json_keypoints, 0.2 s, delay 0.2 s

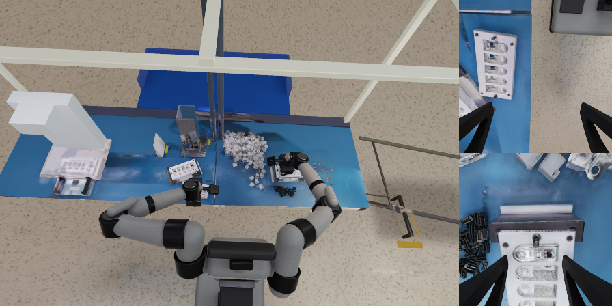R 516 -239 68, -5 13 -99, 100 8 -4, 56. L 303 203 163, -1 3 -100, -100 -6 0, 89. Camera -99 39 1352, 48 1 -88, 6 -100 2
{"right": {"points": [521.6, -254.3, 186.6, 478.2, -241.7, 69.1, 553.7, -235.8, 66.3]}, "left": {"points": [303.8, 199.4, 282.8, 248.6, 199.8, 163.1, 357.3, 206.7, 162.6]}}

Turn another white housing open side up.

{"right": {"points": [521.0, -253.9, 195.3, 476.9, -241.5, 77.9, 554.0, -235.4, 75.1]}, "left": {"points": [303.8, 199.4, 282.8, 248.6, 199.7, 163.1, 357.2, 206.6, 162.6]}}
